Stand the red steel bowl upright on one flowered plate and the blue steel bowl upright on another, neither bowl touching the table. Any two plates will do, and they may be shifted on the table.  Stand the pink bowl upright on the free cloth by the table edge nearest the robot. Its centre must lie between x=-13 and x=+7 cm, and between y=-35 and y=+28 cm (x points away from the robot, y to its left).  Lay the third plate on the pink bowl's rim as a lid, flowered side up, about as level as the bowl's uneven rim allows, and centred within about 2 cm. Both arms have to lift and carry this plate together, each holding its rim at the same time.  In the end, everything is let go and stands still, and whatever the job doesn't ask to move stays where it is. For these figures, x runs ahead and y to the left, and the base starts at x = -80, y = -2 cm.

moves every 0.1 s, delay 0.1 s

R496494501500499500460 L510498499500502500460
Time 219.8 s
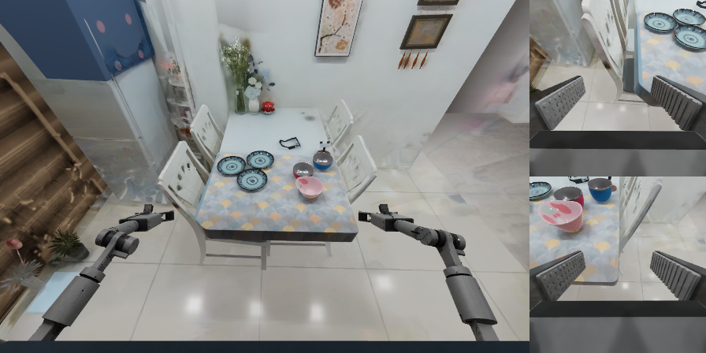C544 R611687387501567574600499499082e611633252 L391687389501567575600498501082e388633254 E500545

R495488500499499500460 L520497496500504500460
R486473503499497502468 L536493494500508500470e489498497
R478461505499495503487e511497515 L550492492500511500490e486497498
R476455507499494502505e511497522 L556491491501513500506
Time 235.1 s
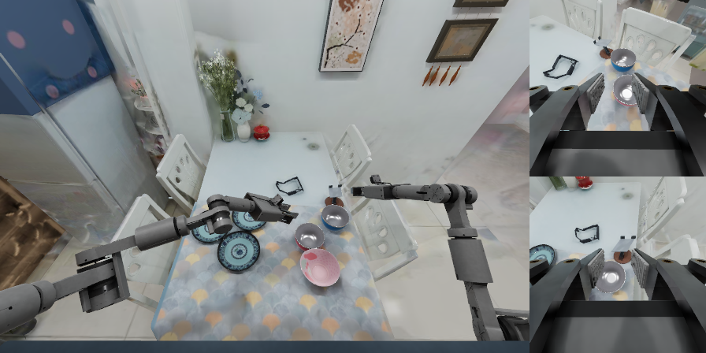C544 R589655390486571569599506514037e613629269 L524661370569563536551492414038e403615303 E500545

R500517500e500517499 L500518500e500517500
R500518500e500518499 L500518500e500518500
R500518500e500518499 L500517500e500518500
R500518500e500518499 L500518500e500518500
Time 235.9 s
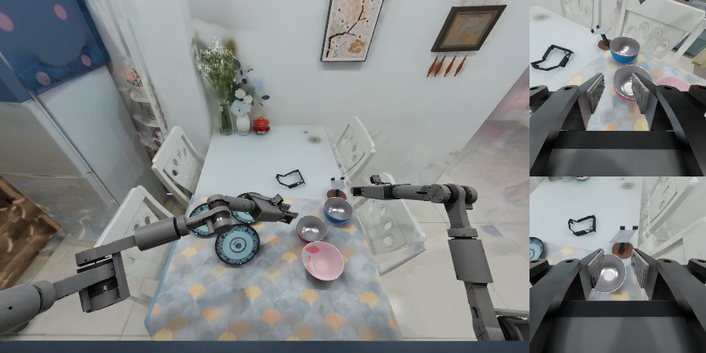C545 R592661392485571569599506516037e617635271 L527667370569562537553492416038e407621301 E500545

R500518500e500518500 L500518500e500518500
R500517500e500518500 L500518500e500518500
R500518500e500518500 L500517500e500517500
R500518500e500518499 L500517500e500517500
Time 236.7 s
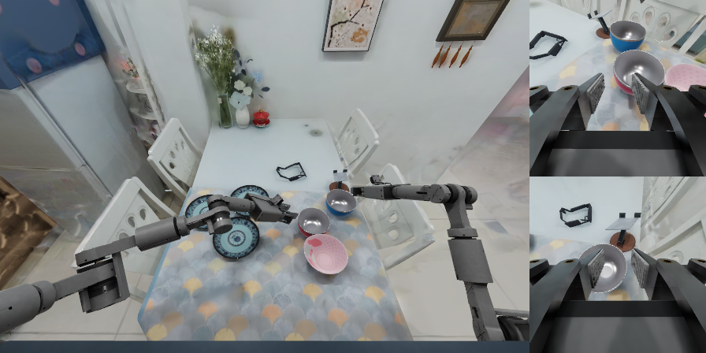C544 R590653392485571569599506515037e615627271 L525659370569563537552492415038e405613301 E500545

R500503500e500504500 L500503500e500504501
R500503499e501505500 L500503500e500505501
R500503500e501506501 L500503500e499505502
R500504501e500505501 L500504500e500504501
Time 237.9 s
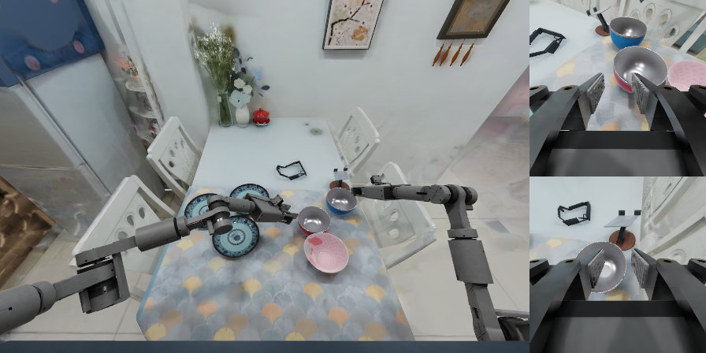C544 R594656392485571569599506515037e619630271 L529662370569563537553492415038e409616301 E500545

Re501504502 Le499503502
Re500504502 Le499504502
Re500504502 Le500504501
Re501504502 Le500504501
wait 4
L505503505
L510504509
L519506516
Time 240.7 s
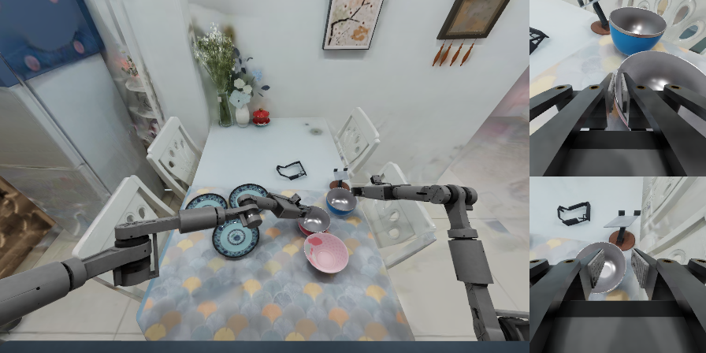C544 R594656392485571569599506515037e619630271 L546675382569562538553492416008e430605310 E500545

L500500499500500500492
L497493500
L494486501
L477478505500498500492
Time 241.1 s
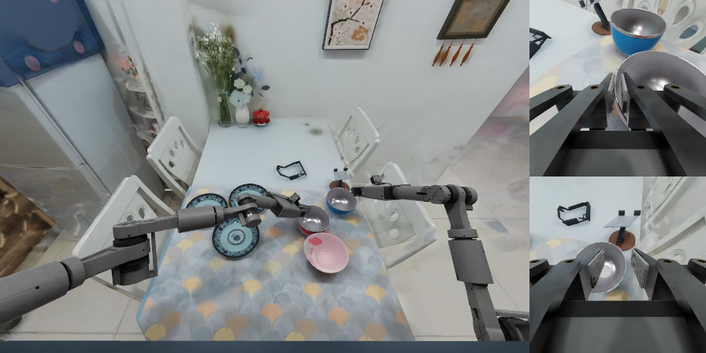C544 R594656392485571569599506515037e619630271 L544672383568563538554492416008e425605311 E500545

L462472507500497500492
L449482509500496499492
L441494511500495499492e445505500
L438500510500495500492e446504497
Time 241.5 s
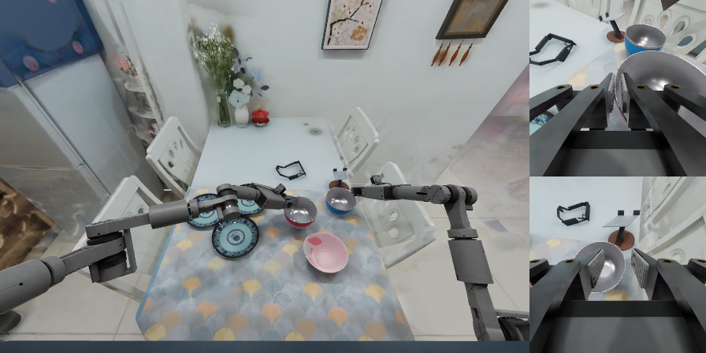C544 R594656392485571569599506515037e619630271 L524663386566562541558492419008e407607312 E500545

L437503510500495501492
L437502511500494500492
L437502510500494500492
L438503510499495500492
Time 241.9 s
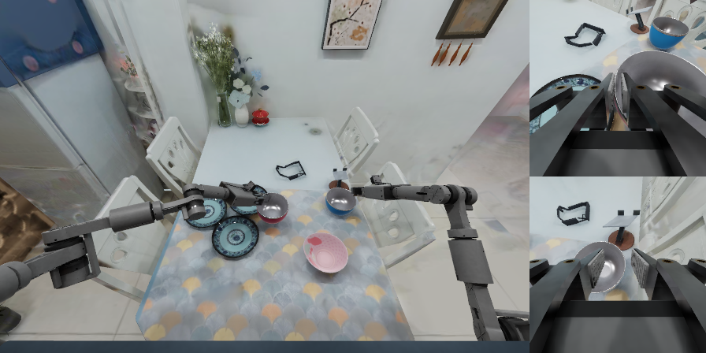C544 R594656392485571569599506515037e619630271 L498663390563562547564493424008e386607309 E500545

L438502510499495501492
L438501510500495501492
L439501510500495500492
L438502510500495500492e463493483
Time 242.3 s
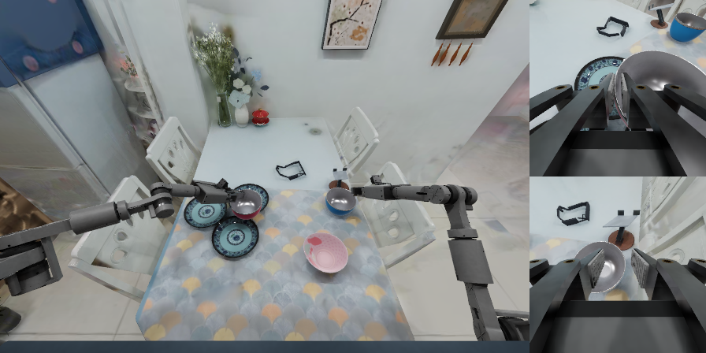C544 R594656392485571569599506515037e619630271 L472663394559563551569493428008e368604303 E500545

L438502510500495500492e465491483
L439503510500494500492
L439504509500495501492
L449508507500496500492
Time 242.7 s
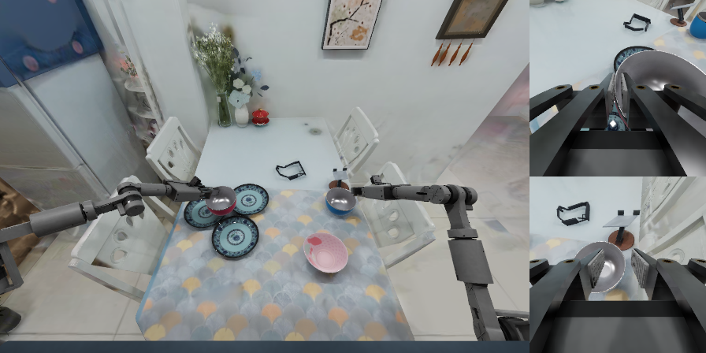C544 R594656392485571569599506515037e619630271 L446664398555562555574493433008e355599297 E500545

L458510507500496500492
L473511503
L486510502
L495506501
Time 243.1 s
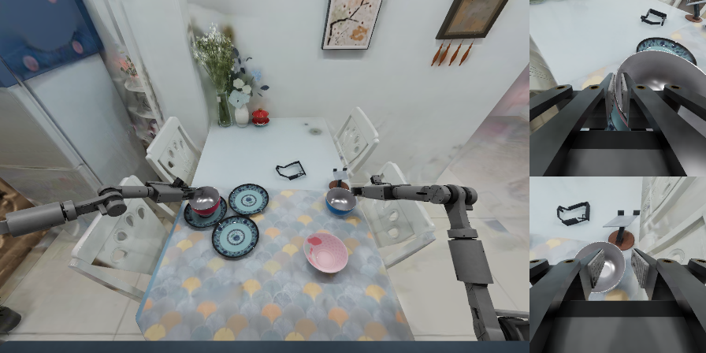C544 R594656392485571569599506515037e619630271 L433668400554562557577493436008e348594295 E500545

L499502500
hold
hold
L499504500
L497508499
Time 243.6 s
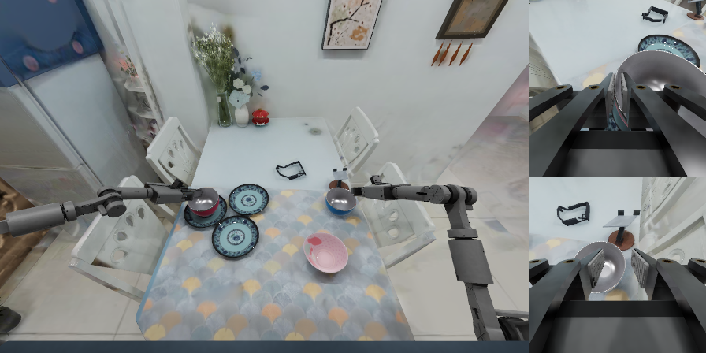C544 R594656392485571569599506515037e619630271 L433668400554562557577493436008e348594296 E500545

L497510499
L498512499
L499508499
L499505499
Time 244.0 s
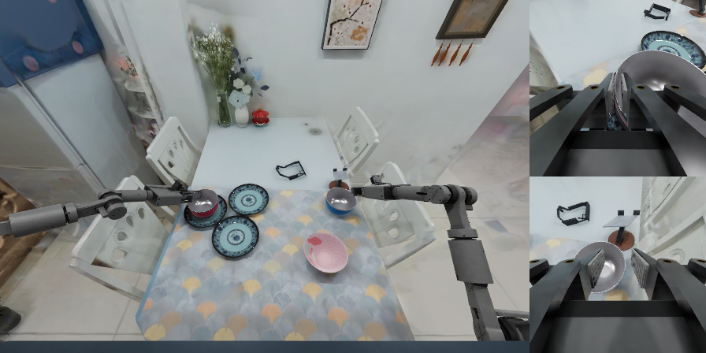C544 R594656392485571569599506515037e619630271 L431673400553563557577493436008e349594296 E500545

L500503500500500500532
L500502500500500500532
L500501500500500500528
L500500500500500500508
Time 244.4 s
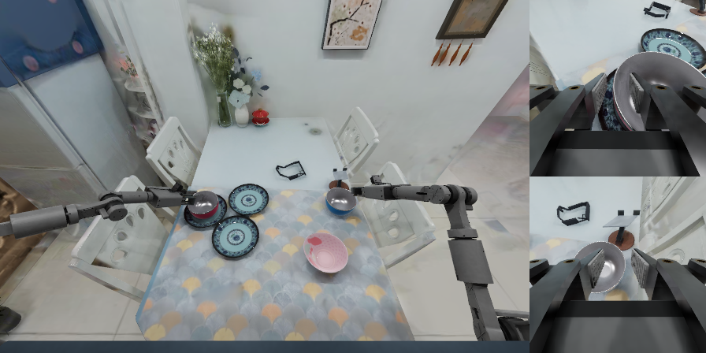C544 R594656392485571569599506515037e619630271 L431673400553562557577493436039e349594295 E500545

hold
hold
L496494495
L491487490
L483475483
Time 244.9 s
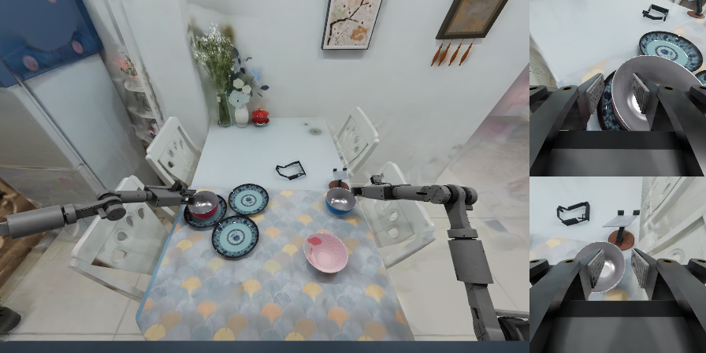C544 R594656392485571569599506515037e619630271 L431669398554562557577492436039e346593293 E500545

L477466476
L496471473497500500500
L515479472495501499500
L538487473494502498500
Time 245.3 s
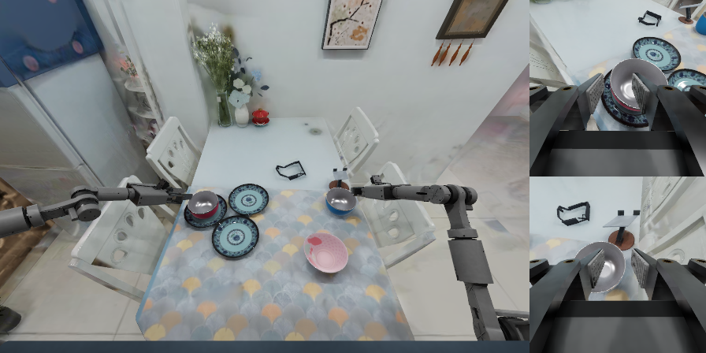C544 R594656392485571569599506515037e619630271 L429657386555564554576489436039e340591287 E500545

L555496474493502498500
L562499475493502497500
L562500477493502497500
L562500477493503497500
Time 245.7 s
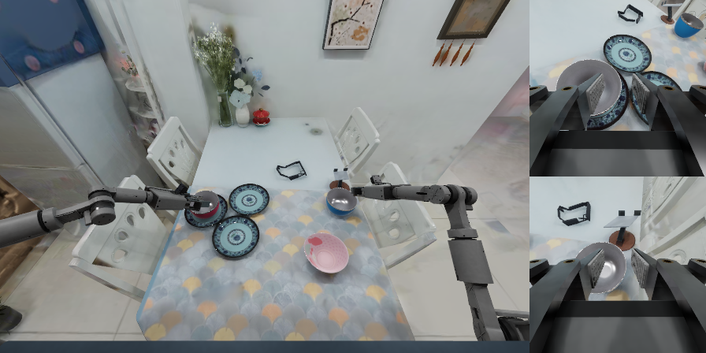C544 R594656392485571569599506515037e619630271 L452657376557568545575479437039e349598291 E500545

L562499477493503497500
L561499477493503498500
L562499476493504498500
L562499476493504497500e547519513
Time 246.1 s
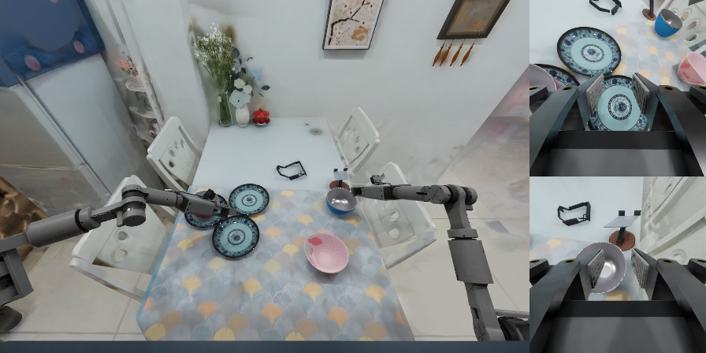C544 R594656392485571569599506515037e619630271 L479657366562571535571470436039e366606298 E500545

L562500476493503497500e549518510
L563500475492503497500
L562499476493504498500
L561499476493504498500
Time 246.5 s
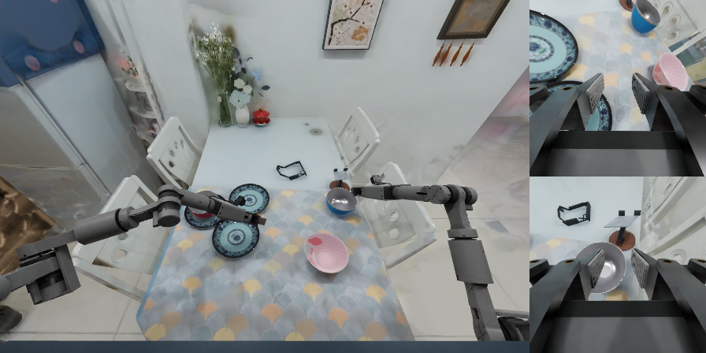C544 R594656392485571569599506515037e619630271 L505657356565572524567460437039e386611304 E500545

L560500476493504498500
L552501480494503498500e544503504
L544502482495502498500e537502502
L529504487497502499500
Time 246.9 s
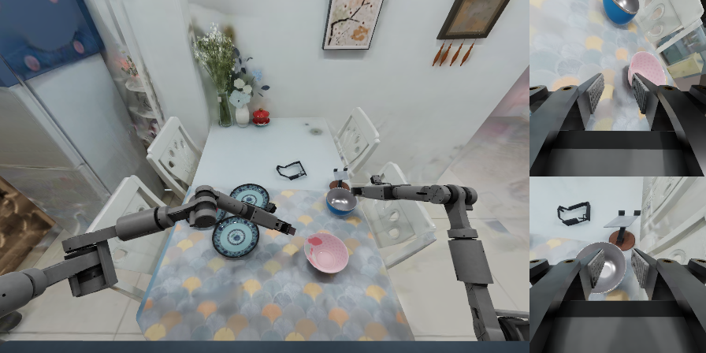C544 R594656392485571569599506515037e619630271 L527658347568572514563452439039e403612307 E500545

L516505493498502500500
L507503497
L502501500
hold
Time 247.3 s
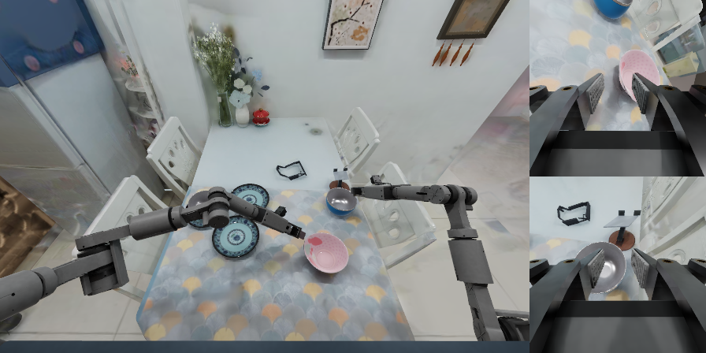C544 R594656392485571569599506515037e619630271 L531660345568572511562451440039e408611308 E500545

hold
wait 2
L506507501
L512512501
L520520501501499500500
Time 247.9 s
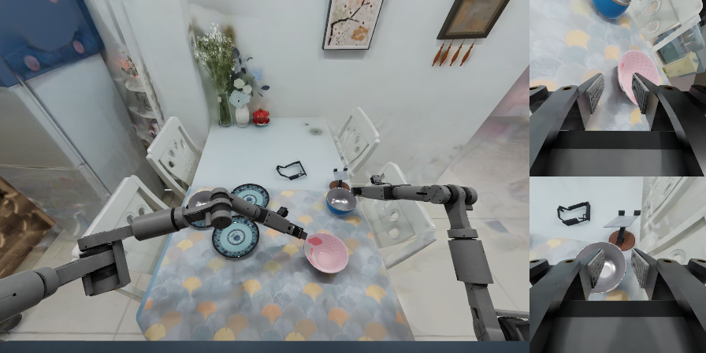C544 R594656392485571569599506515037e619630271 L534662346568572511562450439039e411611308 E500545

L527527502
L524525500e520493505
L520520502e516490509
L512515503
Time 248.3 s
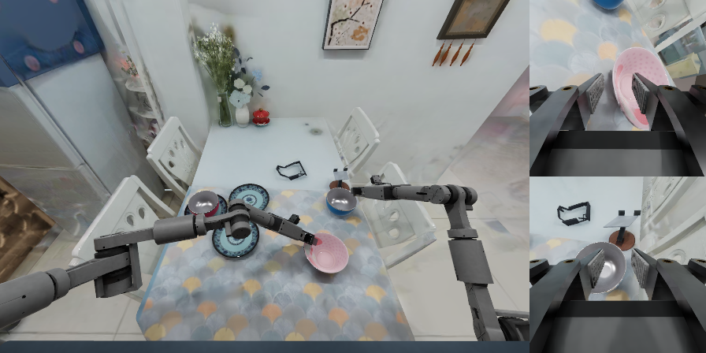C544 R594656392485571569599506515037e619630271 L544672347569572513563451439039e419611307 E500545

L506509502
L503504500
Le499497505
Le498497505
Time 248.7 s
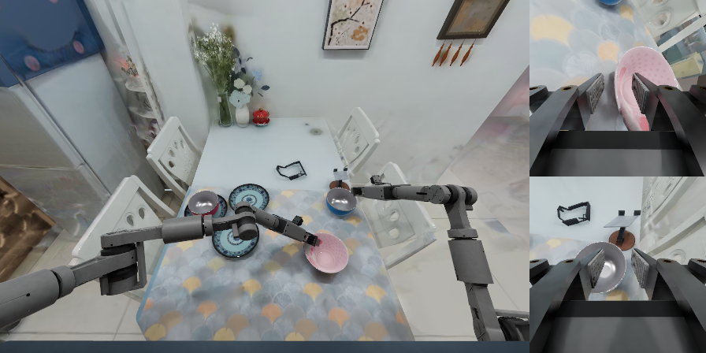C544 R594656392485571569599506515037e619630271 L546674347569572512563451440039e422609308 E500545

hold
hold
hold
L500501500500500499461
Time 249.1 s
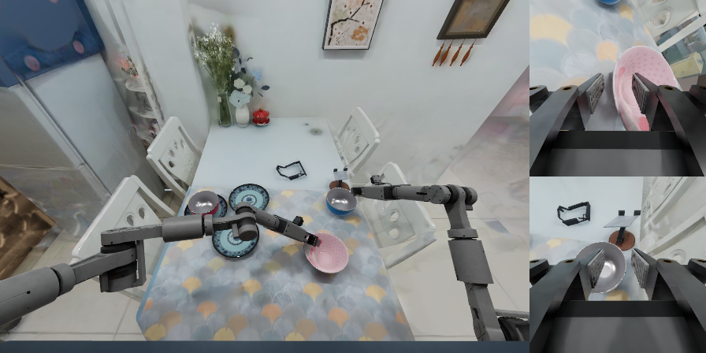C544 R594656392485571569599506515037e619630271 L546674347568572512563451439039e422609309 E500545

L500501500500500499461
L500500500500500500474
L500500500500500500494
L500501500500500500494
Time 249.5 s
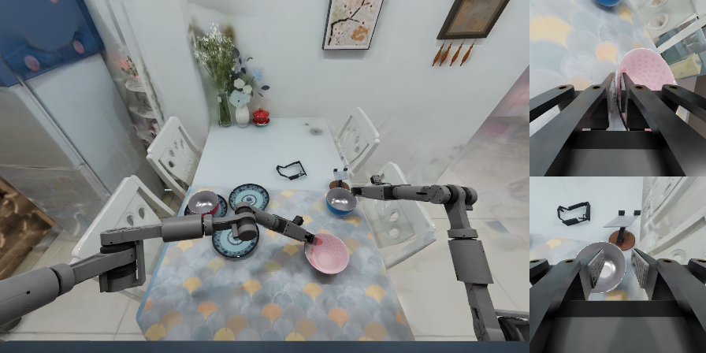C544 R594656392485571569599506515037e619630271 L547674347569571513562450440006e420609309 E500545

L500501499500500500494
L497492499
L493483498
L476476495500501500494
L460471491e455496511
L448485490e445500502
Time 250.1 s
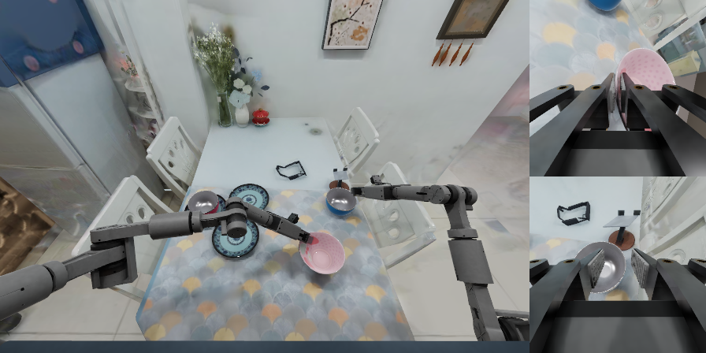C544 R594656392485571569599506515037e619630271 L536665343569572511562451439006e410609310 E500545

L441499488500501500494
L447509489
L457514491499500500494
L472514494
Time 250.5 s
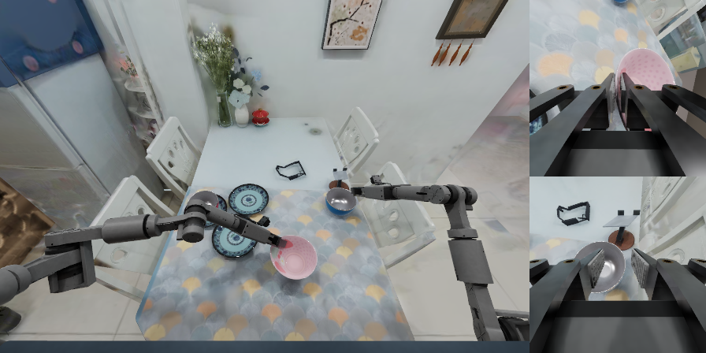C544 R594656392485571569599506515037e619630271 L514666339569572511561451437006e390610307 E500545

L484512497e488507488
L494506498e497506492
hold
hold
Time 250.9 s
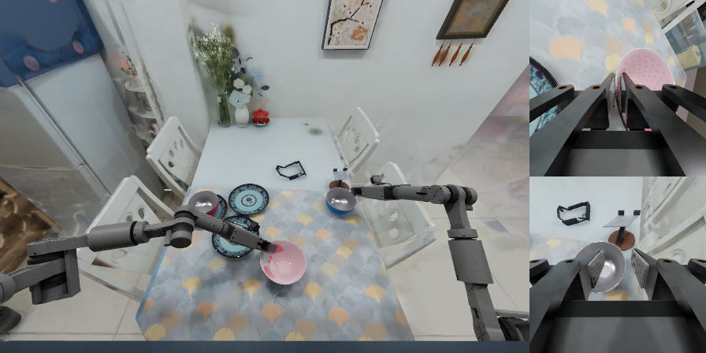C544 R594656392485571569599506515037e619630271 L510670338568572510561451438006e385611304 E500545

hold
L501504502
L503508502
L503511502
L502511502
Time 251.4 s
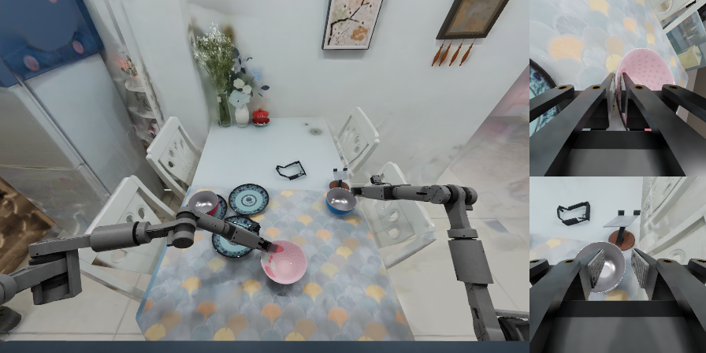C544 R594656392485571569599506515037e619630271 L511672339569572511561451438006e386611304 E500545

L501508501
L501505500
L500503500500501500534
L499501500501501500534
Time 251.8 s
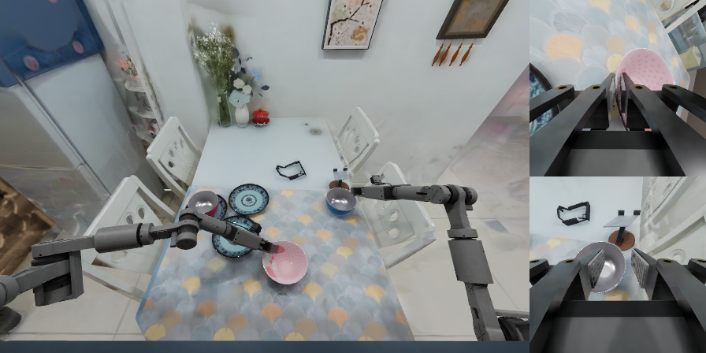C544 R594656392485571569599506515037e619630271 L512674339569571510561450438010e386612303 E500545

L499501500501500501529
L500502500500500501509
hold
hold
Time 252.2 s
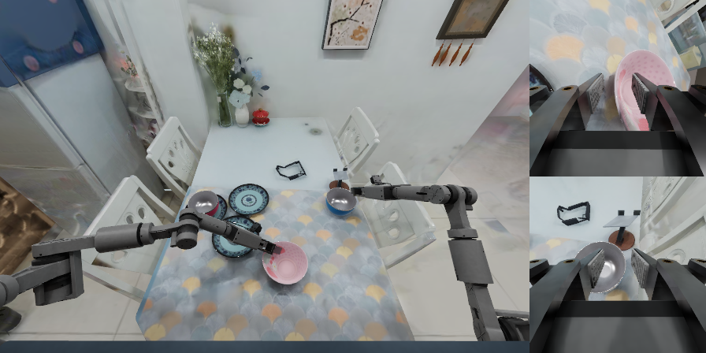C544 R594656392485571569599506515037e620630269 L512673340569572511561451438039e385611304 E500545

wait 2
R505504492500500501500 L495495499
R510507484499499502500 L490489498
R512509484 L478478497
R511507487 L468468497499499500500
R505504492 L463468503497496500500
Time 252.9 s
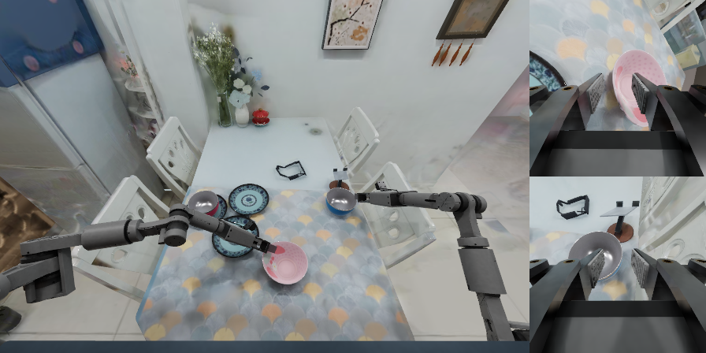C544 R598660386483571568598508516037e623630265 L504664338569572510561451438039e378608304 E500545

R501502497 L460470508495494500500
L468480512494494500483
L476489515494493500483
L484494512496494500490e492499496
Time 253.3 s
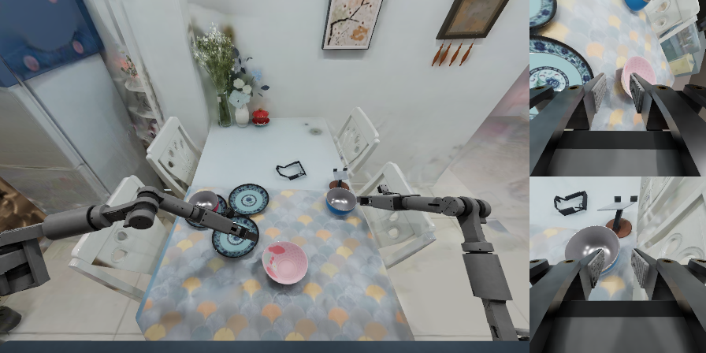C544 R599660384483572567598508516037e623630263 L490655341568573510566445449017e367603304 E500545

L491497507498497500505e497503496
L497499503
hold
hold
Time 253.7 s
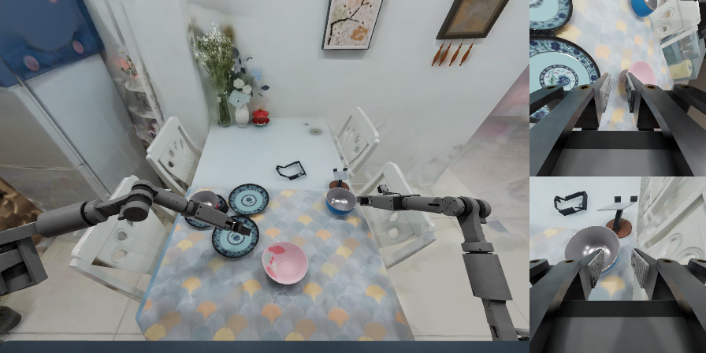C544 R599660385483572567598508516037e623630263 L488654344568573511567444452020e366602304 E500545

hold
R499505508499500501500
R499510515
R497517523
R495524528
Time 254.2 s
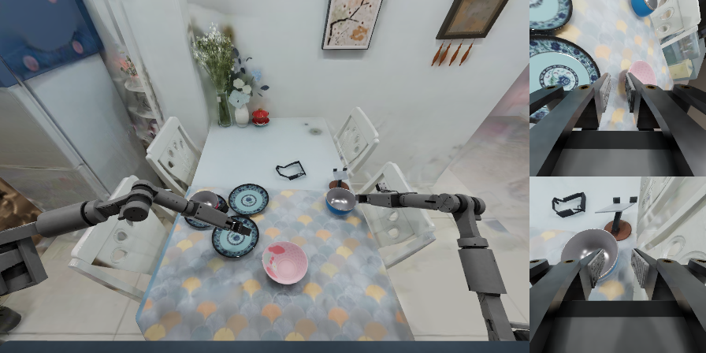C544 R599664391483572568598509515037e622630267 L488654344568573511567444452020e366602304 E500545

R494524523
R494522517
R496515511
R497509507
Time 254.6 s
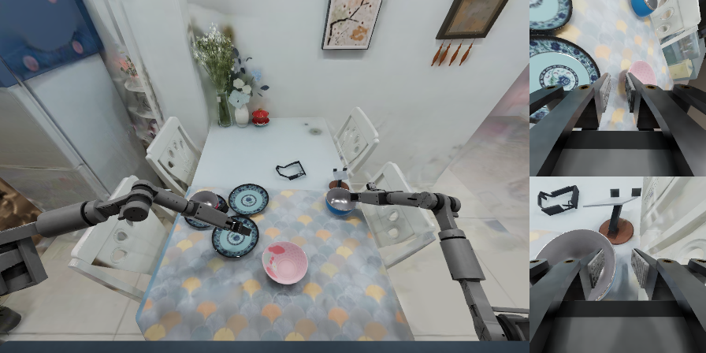C544 R597673399483572567598509515037e619629272 L488654344568573511567444452020e366602304 E500545

R499504503
hold
hold
hold
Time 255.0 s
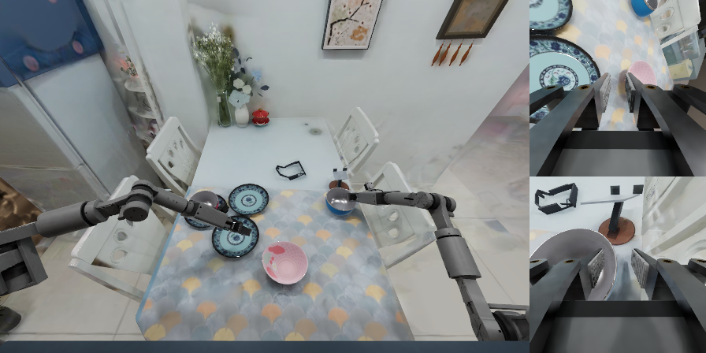C544 R596673400483572567598509516037e619629273 L488654344568573511567444452020e366602304 E500545

R500501500500500500463
R500501500500500500463
R500501500500500500474
R500500500500500500493
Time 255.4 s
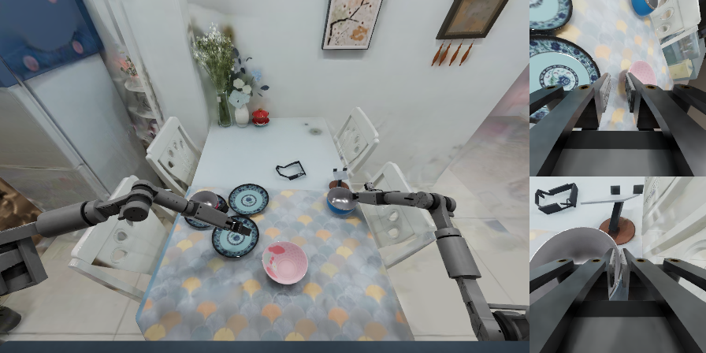C544 R596673400483572567598508516005e619629273 L488654344568573511567444452020e366602304 E500545

R500500500500500500495
R499500501500500500495
R500501500500500500495
R497493500
R494485501
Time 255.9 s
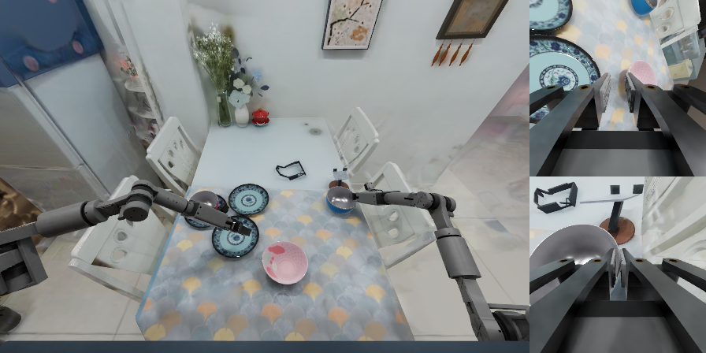C544 R596673399483573567598508516005e618629274 L488654344568573511567444452020e366602304 E500545

R477477504500497500495
R461472507500496500495
R448480510501495501495
R441491510501494501495
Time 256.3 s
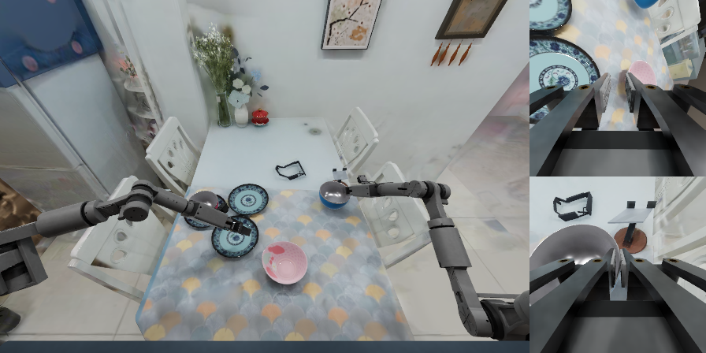C544 R582663402480572566597508521005e612628280 L488654344568573511567444452020e366602304 E500545

R439496510500494501495
R438498510500494501495
R437499509500494500495
R438499509500494500495e482490523
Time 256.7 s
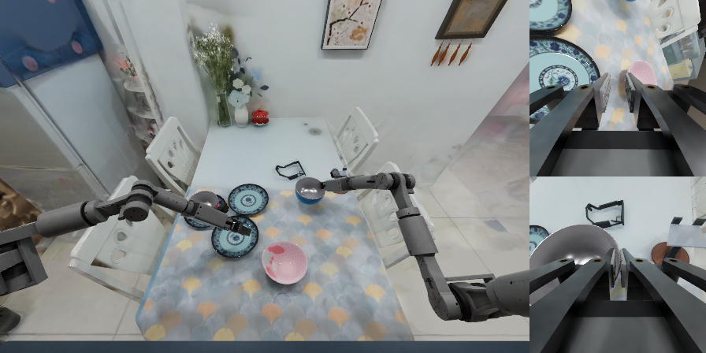C544 R555663406474572564595508530005e600626287 L488654344568573511567444452020e366602304 E500545

R438499509500494501495e487487525
R439499509500493500495
R439499509500493500495
R438499509500494500495
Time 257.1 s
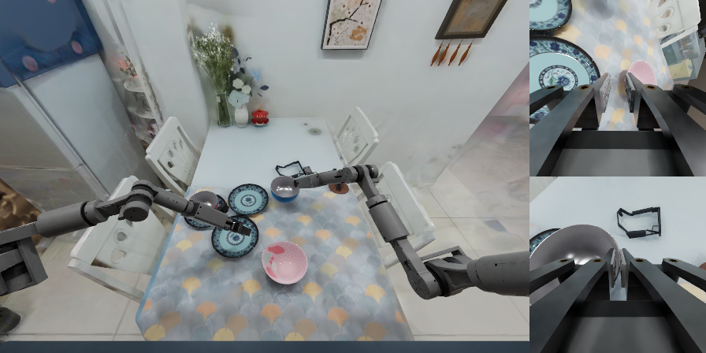C544 R529663410467572561592508539005e590620297 L488654344568573511567444452020e366602304 E500545

R438500509500494500495e479478527
R438501508500494501495e482474530
R451505507500495500495
R459507506500496500495
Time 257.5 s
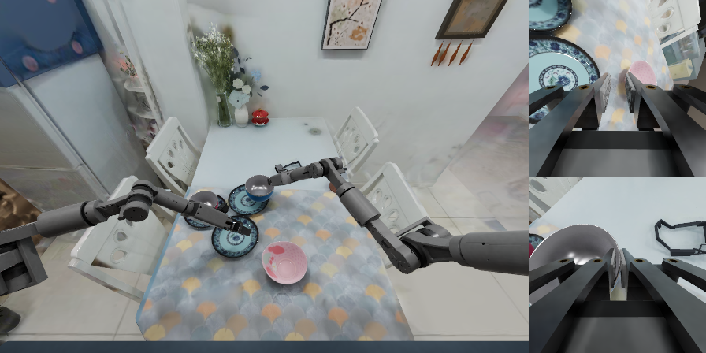C544 R504664413462572558588509546005e581611306 L488654344568573511567444452020e366602303 E500545

R474508503
R486508501e500489512
R494505501e505492511
hold
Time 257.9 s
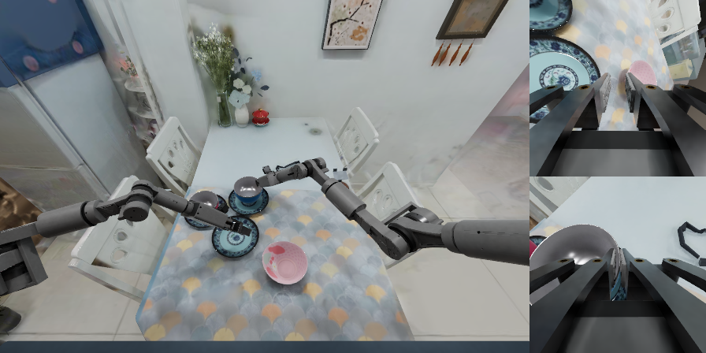C544 R496668413461572557587508549005e576606310 L488654344568573511568444452020e366602303 E500545

hold
hold
hold
R498504499
R497508498
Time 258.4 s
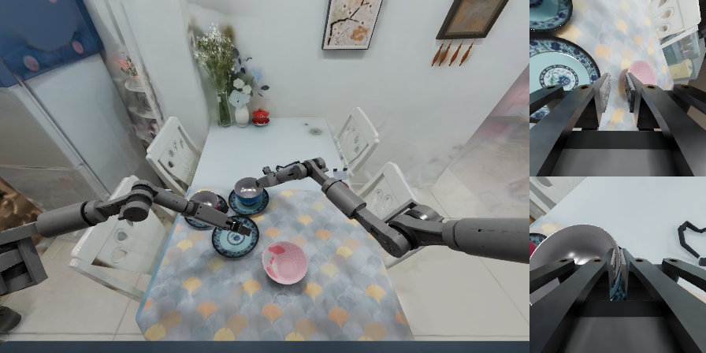C544 R496668414461572557587508548005e577606311 L488654344568573511567444452020e366602304 E500545

R499510497
R498511497e506497506
R499508499e508495509
R501504500
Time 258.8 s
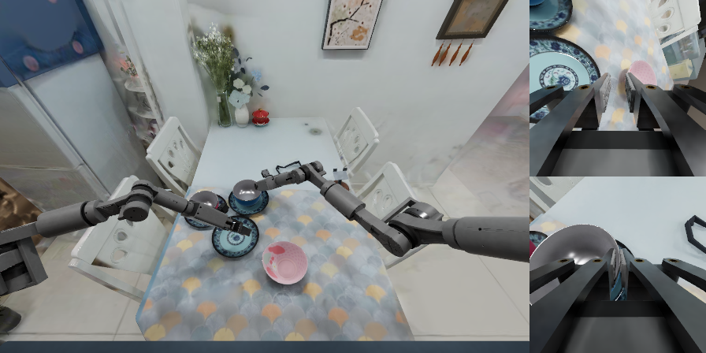C544 R495672412461573557587508548005e577605311 L488654344568573511567444452020e366602303 E500545

R500502500500499500535
R500502500500499500535
R500501500500500500530
R500500500500500500511e503497504
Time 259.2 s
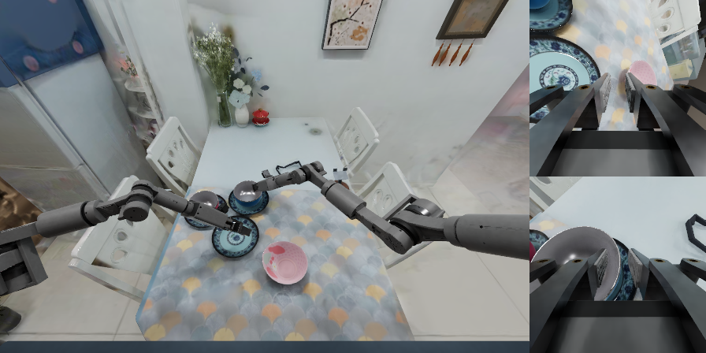C544 R495672413461572557587509549038e578605313 L488654344568573511567444452020e366602304 E500545

Re503497504
hold
hold
hold
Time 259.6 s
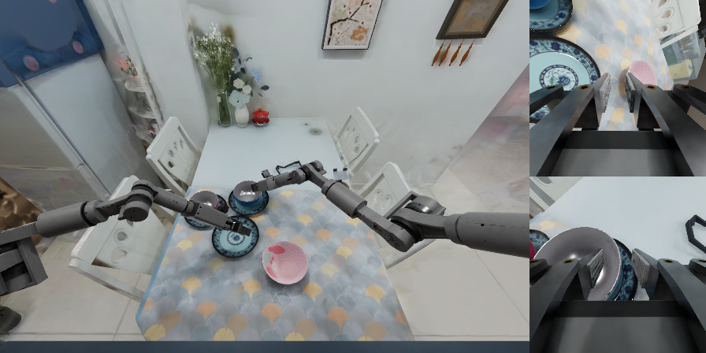C544 R495672413461572557587509549039e580605313 L488654344568573511567444452020e365602303 E500545

R503495496 L493504502498498500500
R506488492 L486507504496496499500
R511478484499500501500 L473514508493492499500
R515470476498500501500 L462520511490489498500
R514479468491501505500e529506500 L456523513489488497500
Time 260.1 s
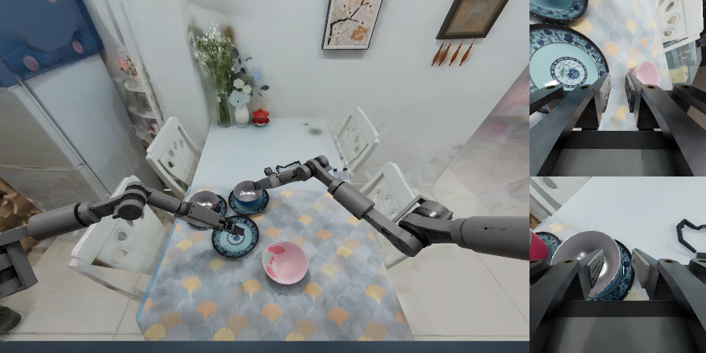C544 R500662406460573556587510549039e586608312 L477659346568572510570438465020e359602298 E500545

R510490462484502509500e527504501 L454523514488487496500
R508500462481501510484 L454523513489488495500
R505510462479500512484 L454524513490488495500e485505475
R503514464480499513488 L460521512492489495500e491508477
